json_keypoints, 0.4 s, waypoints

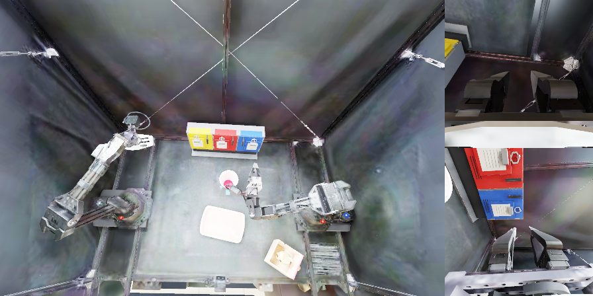R 169 -146 242, 100 -5 -6, 6 0 100, 28. L 253 376 275, 38 -2 -92, -9 99 -6, 30. Camera -177 9 1139, 44 0 -90, 2 -100 1
{"right": {"points": [49.1, -140.4, 249.2, 167.2, -146.3, 217.9, 170.2, -146.6, 265.9]}, "left": {"points": [207.5, 378.7, 386.0, 250.9, 400.7, 273.5, 255.4, 351.4, 276.6]}}

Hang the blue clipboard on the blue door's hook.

{"done": true}
